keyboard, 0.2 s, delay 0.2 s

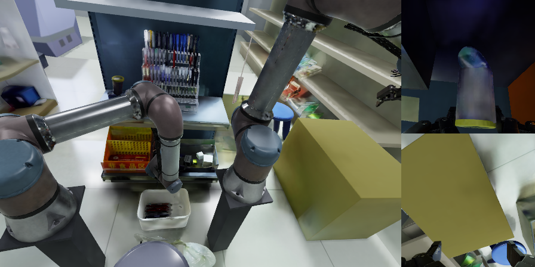R 802 314 642, 22 88 42, -91 3 41, 87. L -114 858 918, -11 53 84, -98 6 -17, 53. Camera 566, 8 64 76, 99 -12 0

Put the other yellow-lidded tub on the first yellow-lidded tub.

L> a10 r32 s47 k1 e1 l3 x40
